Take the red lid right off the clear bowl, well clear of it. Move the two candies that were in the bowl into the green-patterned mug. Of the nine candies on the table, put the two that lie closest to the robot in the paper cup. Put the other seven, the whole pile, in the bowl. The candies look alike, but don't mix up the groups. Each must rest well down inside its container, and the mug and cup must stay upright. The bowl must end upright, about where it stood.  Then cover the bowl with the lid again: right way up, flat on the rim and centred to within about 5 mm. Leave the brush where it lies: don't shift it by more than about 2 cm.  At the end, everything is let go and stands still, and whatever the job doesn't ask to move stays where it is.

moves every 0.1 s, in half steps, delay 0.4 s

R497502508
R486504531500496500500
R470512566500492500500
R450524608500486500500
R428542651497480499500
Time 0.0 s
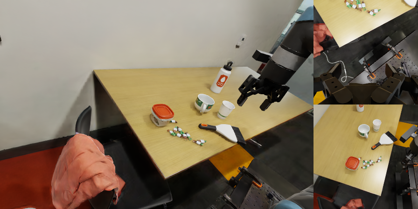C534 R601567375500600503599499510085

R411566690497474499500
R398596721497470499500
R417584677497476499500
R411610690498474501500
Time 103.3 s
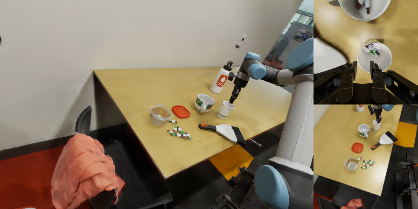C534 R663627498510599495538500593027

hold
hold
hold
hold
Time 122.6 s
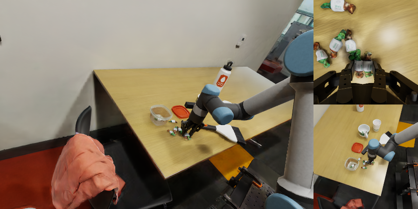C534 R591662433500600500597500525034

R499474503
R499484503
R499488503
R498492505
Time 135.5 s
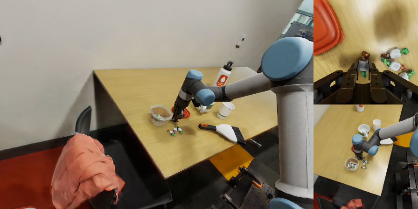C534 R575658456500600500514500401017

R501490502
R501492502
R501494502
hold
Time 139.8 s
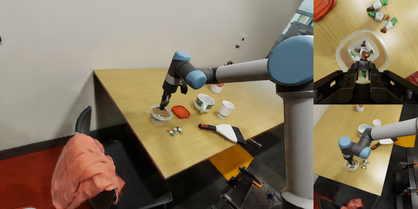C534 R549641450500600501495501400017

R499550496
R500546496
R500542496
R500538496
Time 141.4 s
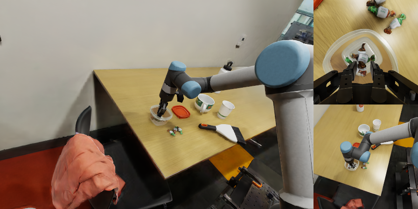C534 R549652449500600500495500400028

R600406448499436526511
R578432458499450520500
R555454470499466513500
R531474481501480508500
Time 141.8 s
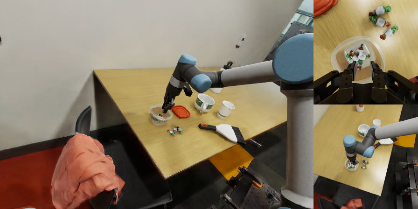C534 R554640447493600499512499401033

R515488490500490504500
R506496493
R501498497
hold
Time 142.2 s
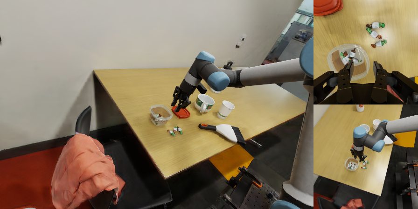C534 R564631442485599496533501406039

hold
hold
hold
R502508499500498500500
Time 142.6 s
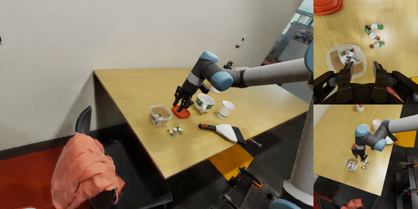C534 R565630441484599496536502407039

R512524497500488504500
R523546493497474510500
R535572486497458514500
R546592480497446519500
R551602476499440524500
R551602471499438526500
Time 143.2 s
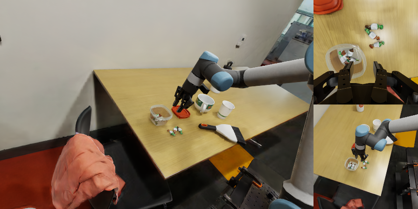C534 R565630441484599495537502407039

R547592473501444525500
R538572476502456521500
R526550483501470514500
R515532490501482508500
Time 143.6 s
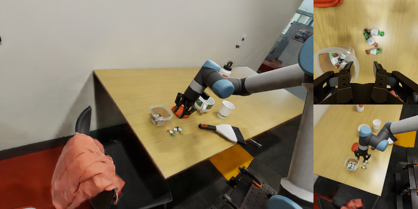C534 R570639439478597490555504417039

R508518493500492504500
R503512497
R501508497
R501506497
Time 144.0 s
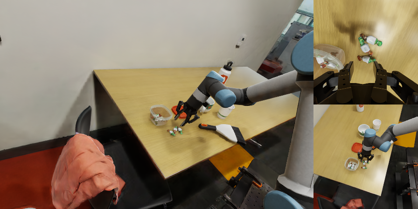C534 R575648437471595486570510429039

R502506499
R502504499
hold
hold
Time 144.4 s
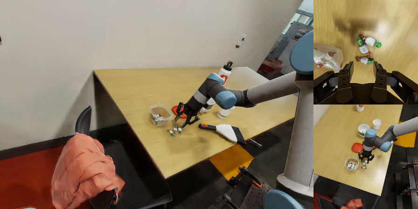C534 R576649436470594485571511431039

hold
hold
hold
R500510504500504500500
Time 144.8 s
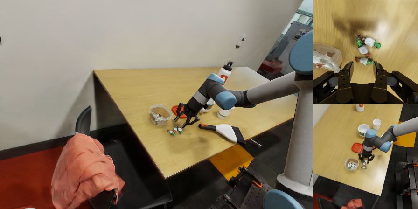C534 R576650436470594485571511431039

R499522509500510500500
R499532513500516500500
R500540515500520500500
R499538513500520500500
R499538509500514500500
R500536506500510500500
R499532503
R501530502
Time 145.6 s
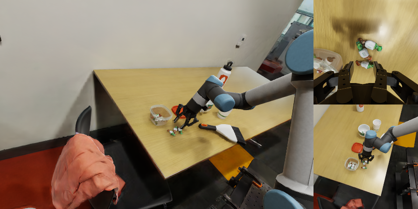C534 R576653438470594486568511427039

R500526500
R500522500
R500516500
R500510500
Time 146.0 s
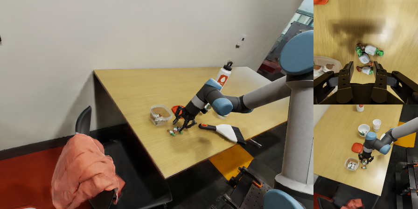C534 R576658438469594488564511424039

R500506500
hold
R500502500500500500461
R500500500500500500461
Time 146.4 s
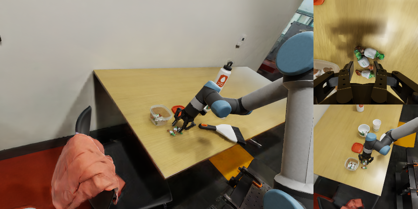C534 R576660439469594488564511424039

R500500500500500500461
hold
R500498500500500500474
R500500500500500500480
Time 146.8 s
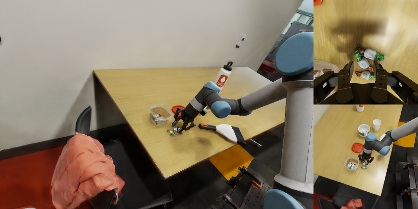C534 R576661439469594488564511424039

R500500500500500500480
R500500500500500500480
hold
hold
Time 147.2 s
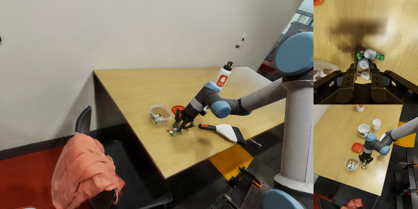C534 R576661439469594488563511424020

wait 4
R500488500
R500476500
R500458500
R500442500
R498448501
R499460503500500500484
R499474503500500500490
R500482504
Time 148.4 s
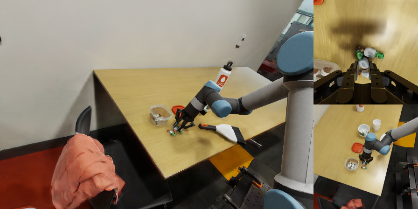C534 R576659438469594488563511424018

R500500500
R500500500
hold
hold
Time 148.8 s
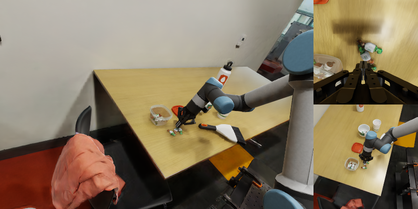C534 R576655438469594487563510423001

hold
R500486500500500500538
R500472500500500500538
R499448498500500500538
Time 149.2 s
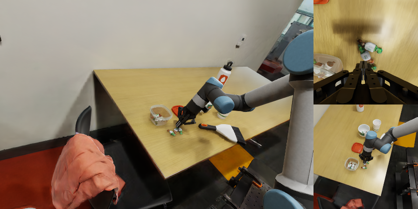C534 R576655438469594488563511423001

R499426498500500500538
R488414492500500500526
R478408483500500500510
R479428485
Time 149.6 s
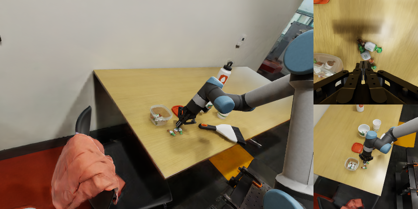C534 R576654438469594488563511423008

R482448488
R487468494
R491482499
R494490502
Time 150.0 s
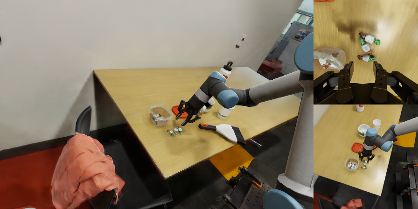C534 R576646437469594487563510423039

R497496503
hold
R501504502
R503506501
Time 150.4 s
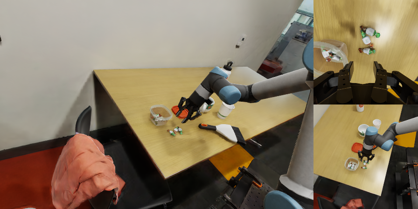C534 R574640435469594487563510423040

R503506501
R503506501
R502506499
R502506499
R502504499
hold
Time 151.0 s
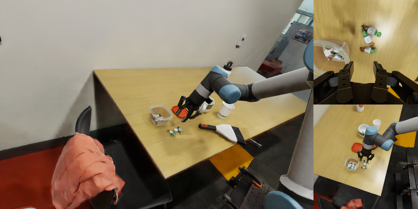C534 R573639435469594488563511423040

hold
hold
hold
R506522498500496500500
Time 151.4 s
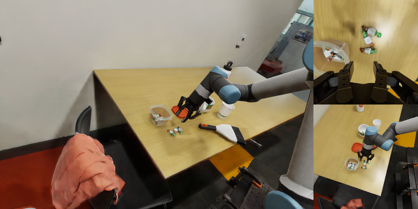C534 R573640436469594488563511423040

R519560499500492500500
R525580499502488499500
R523572498502490499500
R516552498502492499500
R510530498
R506516498
R504508499
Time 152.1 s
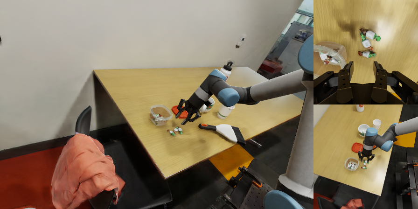C534 R575645436470594487565511425040

hold
hold
hold
hold
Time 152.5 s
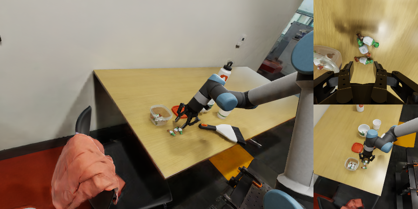C534 R576650435470594487567511427040

hold
R499508503508498493500
R498518505518494484500
R496526506525492477500
R496532506531490470500
R496536506535490469500
R496538506536488466500
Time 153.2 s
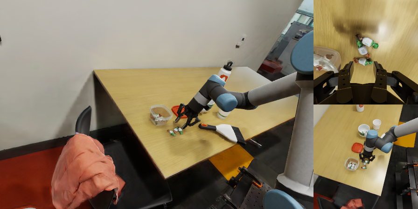C534 R577650435471595487568511427040

R496536506527492476500
R497536503519494484500
R496532501512496491500
R497530499505498496500
